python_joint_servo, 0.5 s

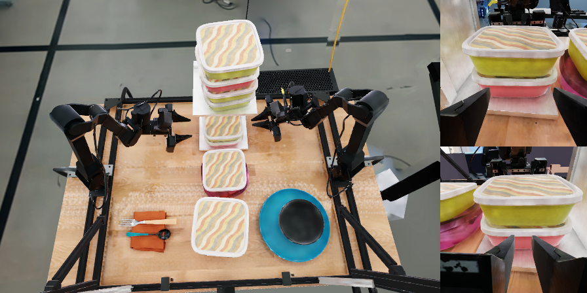R joints -55 109 30 50 -56 -22, 210 -140 86, -7 96 -26, 100 6 -5, 17. L joints 45 107 24 63 39 12, 190 121 93, 8 -96 -27, -100 -9 1, 65. Camera -256 16 968, 38 -2 -92, -4 -100 0
right.servo_j([-0.955, 1.901, 0.528, 0.881, -0.980, -0.376])
right.gripper.move(0.017)
left.servo_j([0.791, 1.869, 0.414, 1.102, 0.672, 0.214])
left.gripper.move(0.065)

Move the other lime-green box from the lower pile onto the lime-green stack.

right.servo_j([-0.977, 1.920, 0.566, 0.839, -1.007, -0.403])
left.servo_j([0.815, 1.880, 0.436, 1.081, 0.694, 0.222])
left.gripper.move(0.066)
